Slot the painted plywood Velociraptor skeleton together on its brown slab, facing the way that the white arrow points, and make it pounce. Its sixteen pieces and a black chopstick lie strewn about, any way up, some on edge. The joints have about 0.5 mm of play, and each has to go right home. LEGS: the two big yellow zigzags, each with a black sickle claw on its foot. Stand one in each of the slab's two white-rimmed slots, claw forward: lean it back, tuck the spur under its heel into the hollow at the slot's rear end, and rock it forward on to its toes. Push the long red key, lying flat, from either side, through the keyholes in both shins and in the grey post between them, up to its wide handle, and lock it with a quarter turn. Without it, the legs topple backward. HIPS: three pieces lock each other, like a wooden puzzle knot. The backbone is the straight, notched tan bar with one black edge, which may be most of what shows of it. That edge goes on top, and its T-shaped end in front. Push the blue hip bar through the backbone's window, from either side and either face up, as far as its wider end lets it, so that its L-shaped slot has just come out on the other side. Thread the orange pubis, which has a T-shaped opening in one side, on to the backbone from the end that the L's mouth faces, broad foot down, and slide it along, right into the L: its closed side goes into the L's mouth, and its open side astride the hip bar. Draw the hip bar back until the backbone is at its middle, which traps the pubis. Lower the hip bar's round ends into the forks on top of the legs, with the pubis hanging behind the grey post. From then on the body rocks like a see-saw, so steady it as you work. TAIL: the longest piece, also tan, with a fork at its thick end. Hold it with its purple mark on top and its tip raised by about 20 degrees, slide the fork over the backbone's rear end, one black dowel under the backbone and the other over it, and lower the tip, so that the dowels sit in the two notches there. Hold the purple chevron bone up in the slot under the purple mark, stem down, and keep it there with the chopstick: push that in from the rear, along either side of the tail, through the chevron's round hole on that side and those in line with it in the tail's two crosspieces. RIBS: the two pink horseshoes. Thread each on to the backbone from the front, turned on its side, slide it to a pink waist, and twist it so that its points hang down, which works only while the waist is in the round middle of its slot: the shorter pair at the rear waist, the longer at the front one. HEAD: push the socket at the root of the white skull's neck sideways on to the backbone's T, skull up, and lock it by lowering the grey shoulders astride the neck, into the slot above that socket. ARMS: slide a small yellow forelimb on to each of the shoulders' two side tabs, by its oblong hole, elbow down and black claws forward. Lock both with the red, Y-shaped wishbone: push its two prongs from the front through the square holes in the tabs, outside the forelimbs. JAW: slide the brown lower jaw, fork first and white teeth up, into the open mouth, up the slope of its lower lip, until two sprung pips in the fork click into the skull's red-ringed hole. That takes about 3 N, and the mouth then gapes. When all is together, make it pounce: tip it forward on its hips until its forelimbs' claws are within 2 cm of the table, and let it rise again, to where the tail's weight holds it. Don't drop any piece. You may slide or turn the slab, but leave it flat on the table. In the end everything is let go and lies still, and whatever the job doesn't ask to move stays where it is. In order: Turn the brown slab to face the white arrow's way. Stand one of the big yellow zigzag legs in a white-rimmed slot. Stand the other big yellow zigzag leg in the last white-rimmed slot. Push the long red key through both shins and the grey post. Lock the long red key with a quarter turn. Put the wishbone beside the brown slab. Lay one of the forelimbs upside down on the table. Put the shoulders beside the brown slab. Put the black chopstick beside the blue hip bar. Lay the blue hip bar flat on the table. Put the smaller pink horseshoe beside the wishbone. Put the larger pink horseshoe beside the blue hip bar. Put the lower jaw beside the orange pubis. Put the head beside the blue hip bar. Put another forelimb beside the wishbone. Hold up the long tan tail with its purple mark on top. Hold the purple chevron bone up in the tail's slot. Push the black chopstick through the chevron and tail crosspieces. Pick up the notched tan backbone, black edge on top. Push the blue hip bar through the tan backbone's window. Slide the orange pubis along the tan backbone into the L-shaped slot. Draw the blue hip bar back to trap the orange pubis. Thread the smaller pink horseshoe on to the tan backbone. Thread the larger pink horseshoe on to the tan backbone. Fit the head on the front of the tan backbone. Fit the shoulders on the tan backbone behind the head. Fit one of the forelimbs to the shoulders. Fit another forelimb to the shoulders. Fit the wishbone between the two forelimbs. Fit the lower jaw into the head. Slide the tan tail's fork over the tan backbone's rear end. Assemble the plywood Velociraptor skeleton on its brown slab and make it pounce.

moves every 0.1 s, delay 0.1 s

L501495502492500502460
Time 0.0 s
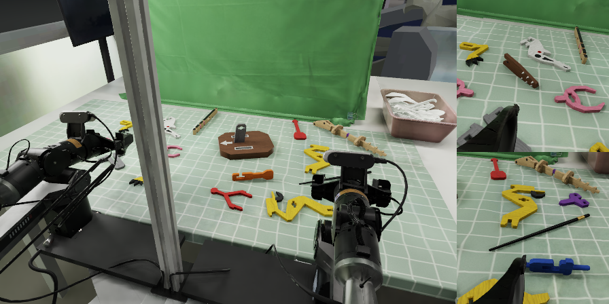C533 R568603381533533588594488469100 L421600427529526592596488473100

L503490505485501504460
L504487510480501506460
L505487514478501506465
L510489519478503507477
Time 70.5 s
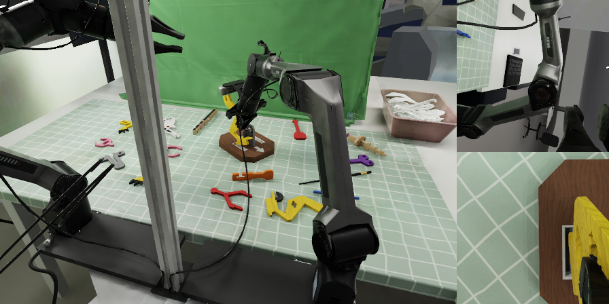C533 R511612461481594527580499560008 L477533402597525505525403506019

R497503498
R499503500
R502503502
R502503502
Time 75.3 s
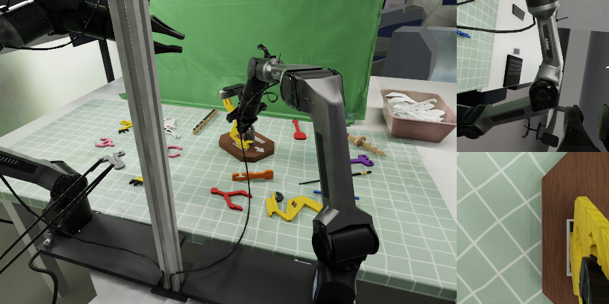C533 R511614459481595526579499561008 L477533402597525505525403506019

R501496501
R501496501
R501498501
R501498501
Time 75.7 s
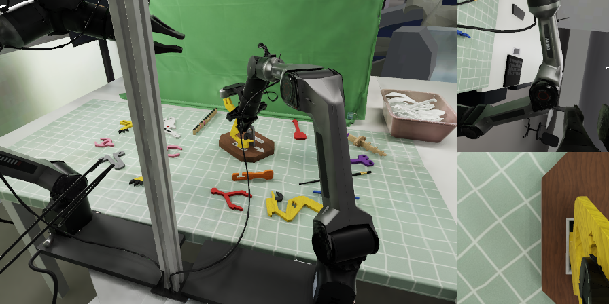C533 R511614459481595526579499561008 L477533402597525505525403506019

R501498501
R501498501
R501498501
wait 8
R500500502
R501500504501501501493
R501501502
R502502500
R500502499
R497503498
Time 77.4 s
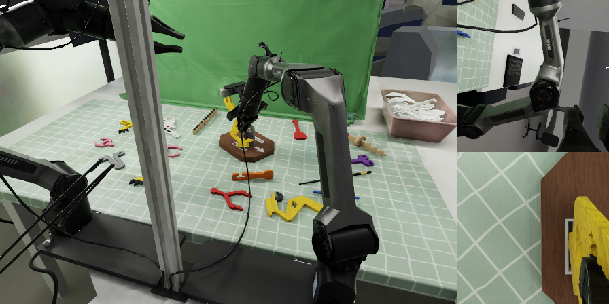C533 R511613459480594526580500560008 L477533402597525505525403506019

R496503500
R495504502
R496504504
R497504506
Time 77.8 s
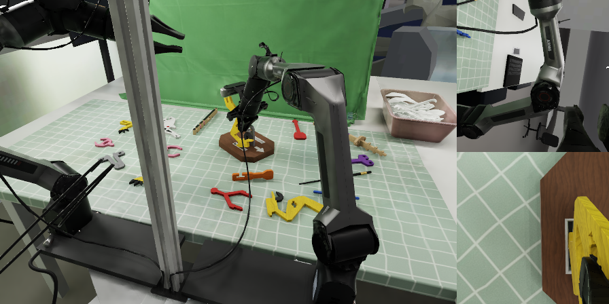C533 R511613459480594527580500560008 L477533402597525505525403506019

R498507503
R500512498
R501512497
R500512497
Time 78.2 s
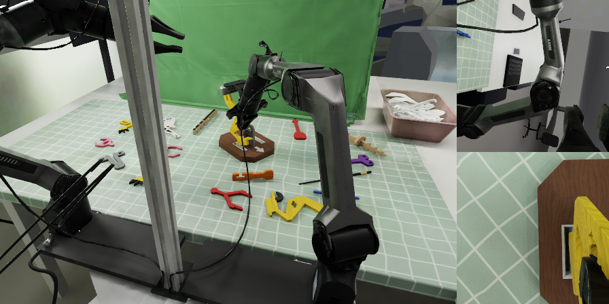C533 R511612461480594529580499559008 L477533402597525505525403506019

R500509498
R499509498
R499509498
R500509498
R499509498
R499509498
R500508498
R498503497
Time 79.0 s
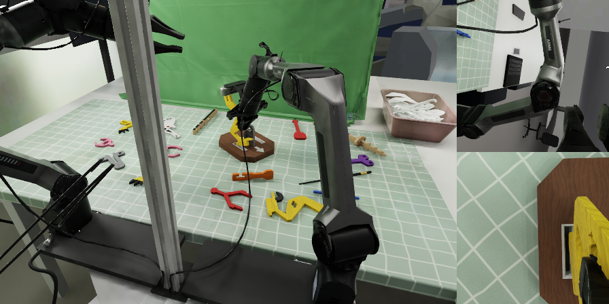C533 R511612461480594529580499559008 L477533402597525505525403506019

R496498496499498500493
R496498496
R496499496
R496499496
R496499496
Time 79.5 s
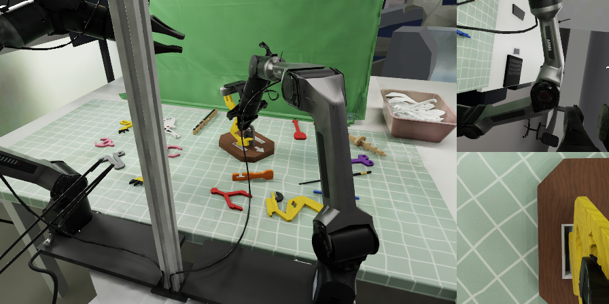C533 R511612461480594529580499560008 L477533402597525505525403506019

R496499496
R497498496
R498499497
R498499497
R498499497
R498498498
R498498498
R499499499
R500498502
R500498502
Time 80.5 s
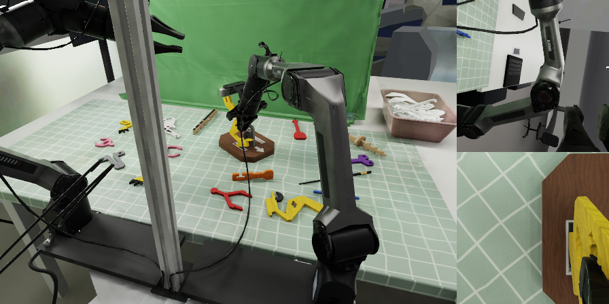C533 R511612459480594527580500561008 L477533402597525505525403506019

R500499501
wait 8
R500501501
R500502500
R499502501
R498502502
R498503504
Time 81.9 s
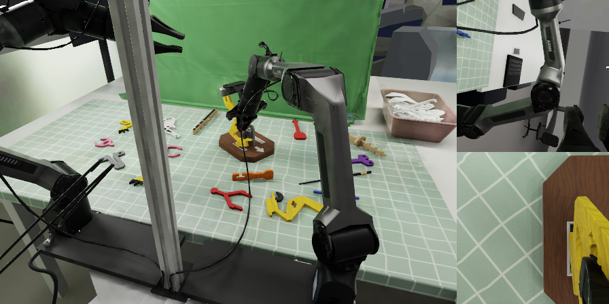C533 R510612459479594527580500560008 L477533402597525505525403506019

R497503506
R500503507500501500493
R504504506
R506505501
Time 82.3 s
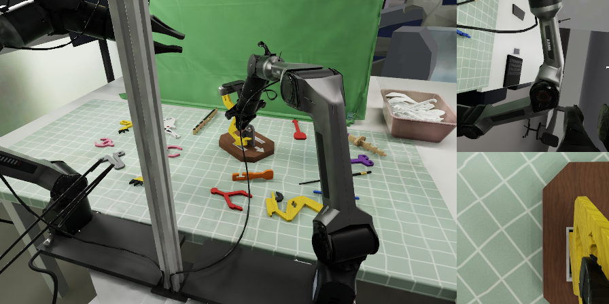C533 R510612461479594528579500561008 L477533402597525505525403506019

R506505498
R505506497
R503505496
R502507498
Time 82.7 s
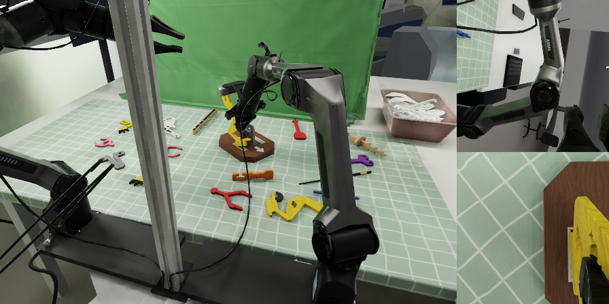C533 R509612460478593529580500560008 L477533402597525505525403506019

R501508500
R501508500
R501508500
R502508500
R502508501
R502508501
R501508500
R501507500
R501507500
R501507501
R501506500
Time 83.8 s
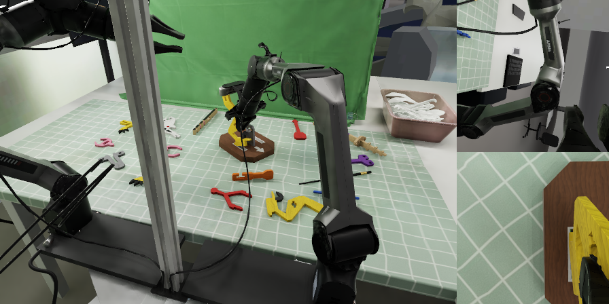C533 R509612460478593529580500560008 L477533402597525505525403506019

R501506499
R501506499
R501506499
R506501498
R509497497500500500493
R508498497
R508498497
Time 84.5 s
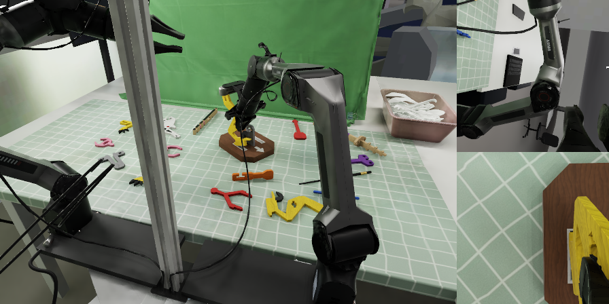C533 R509612461478593529580500560008 L477533402597525505525403506019

R508498497
R508498497
R507498497
R507498497
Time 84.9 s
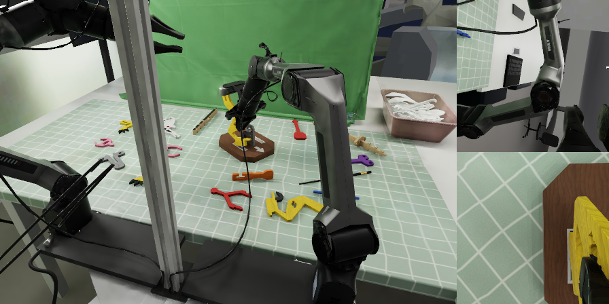C533 R510612461478593529580500560008 L477533402597525505525403506019

R507498497
R504497498
R500493501
R499491503
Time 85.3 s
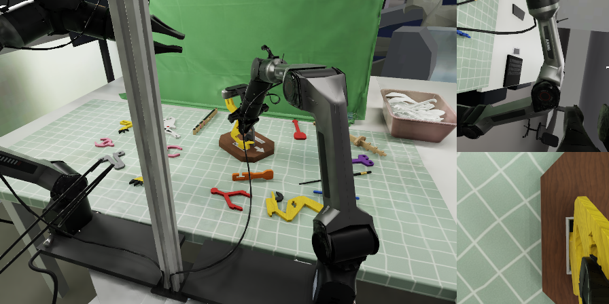C533 R512615459479594527580501560008 L477533402597525505525403506019

R499491503
R499492503
R498492503
R498494503
R499495503
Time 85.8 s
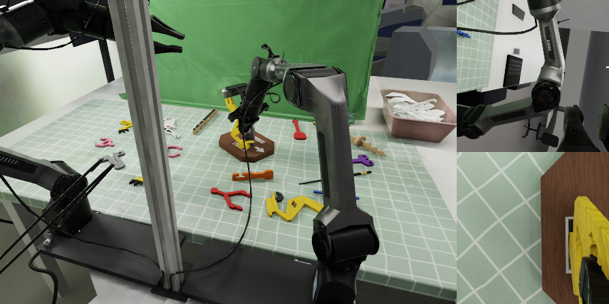C533 R512614459479594527580501560008 L477533402597525505525403506019

R499497502
R499497502
R499498502
R499499502
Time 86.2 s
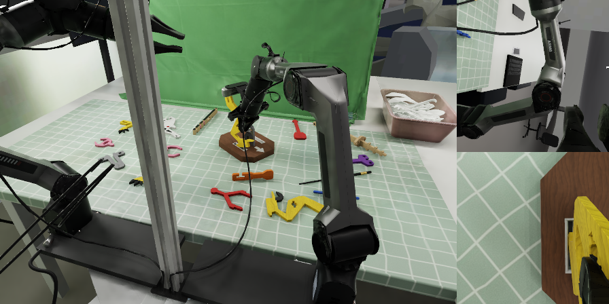C533 R512613459478594528580501560008 L477533402597525505525403506019

hold
hold
R500503498
R500503498
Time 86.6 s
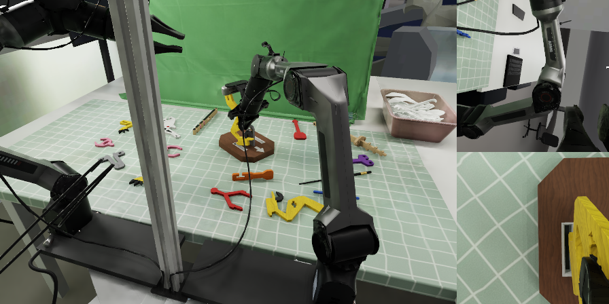C533 R512612460478593529580500560008 L477533402597525505525403506019

R500503498
R500503498
R496502501
R493502503500500499493
R493503503
R495507501
R496509498
R497508496
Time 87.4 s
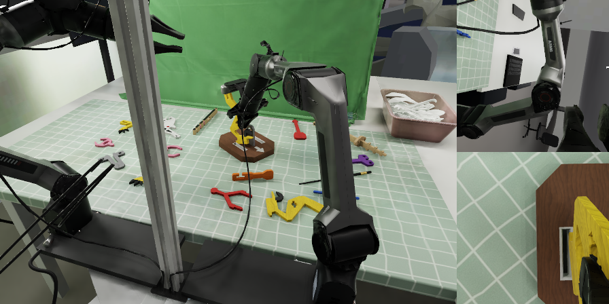C533 R511611461479593531580499560008 L477533402597525505525403506019

R500508494
R502508493
R502504495
R501504496
